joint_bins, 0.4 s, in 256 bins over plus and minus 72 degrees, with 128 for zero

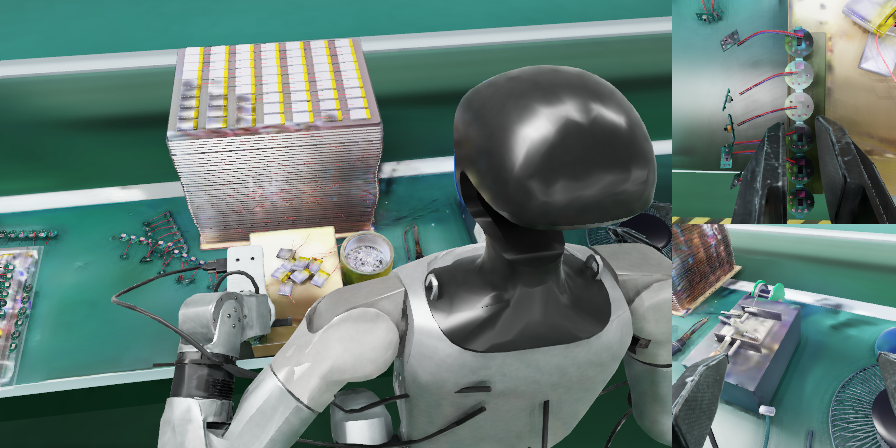R joints 18 -16 -71 -39 21 47 81, 164 -286 181, 89 35 -29, 36 -93 -4, 82. L joints 36 53 44 -47 -97 73 34, 147 261 63, 49 3 -87, 1 -100 -3, 14. Camera -217 184 723, 61 -8 -79, -12 -99 0

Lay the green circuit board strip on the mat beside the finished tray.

128 128 128 128 128 128 128 255 136 137 139 143 178 127 78 23
